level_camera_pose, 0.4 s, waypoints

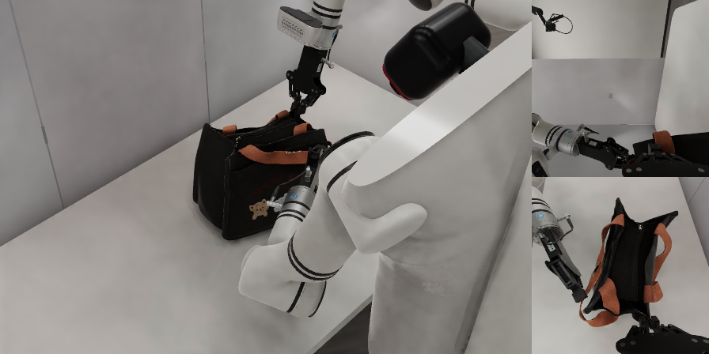R 69 891 1176, -23 95 -21, -67 0 74, 12. L 108 911 1063, 29 1 96, -1 100 0, 0. Camera 1072, 0 68 73, 100 0 0
R517723544477595479433500574012 L527728516529501596499600500000

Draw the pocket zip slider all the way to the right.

R517723544476595479433499574000 L527727514529500596500600500013
